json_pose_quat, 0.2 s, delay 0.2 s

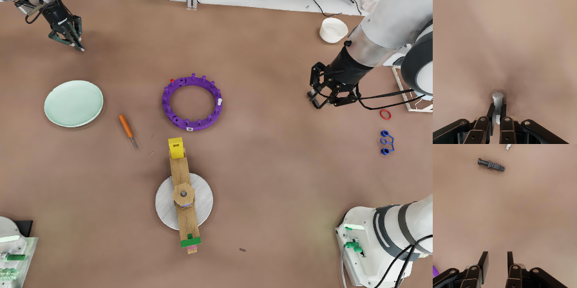R 340 -346 209, 0 0 -100, -76 -65 0, 29. L 686 437 17, -9 -14 -99, 87 -50 -1, 10. Camera -3 7 706, 38 -11 -92, -4 -99 10
{"right": {"position": [0.340, -0.346, 0.209], "rotation": [0.001, 0.908, -0.420, -0.002], "gripper": 0.029}, "left": {"position": [0.686, 0.437, 0.017], "rotation": [0.038, 0.863, 0.498, -0.073], "gripper": 0.010}}

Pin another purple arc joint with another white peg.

{"right": {"position": [0.403, -0.293, 0.209], "rotation": [0.000, 0.908, -0.420, -0.002]}, "left": {"position": [0.670, 0.408, 0.077], "rotation": [0.026, 0.898, 0.436, -0.059], "gripper": 0.000}}
